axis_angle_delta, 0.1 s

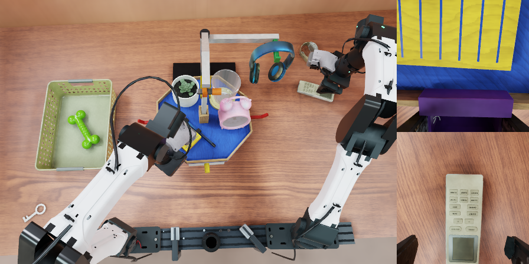R 463 -365 82, 8 24 -97, 94 -35 -1, 74. L 214 114 130, 10 -12 -99, -67 -74 2, 52. Camera 33 31 895, 32 0 -95, -2 -100 -1

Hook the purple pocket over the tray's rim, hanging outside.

right position: 0.3 0.4 -2.4; rotation: -0.35 -0.92 0.17 0.4; gripper: 7.4
left position: 0.0 -0.1 0.0; rotation: -0.75 0.18 -0.63 0.7; gripper: 7.2
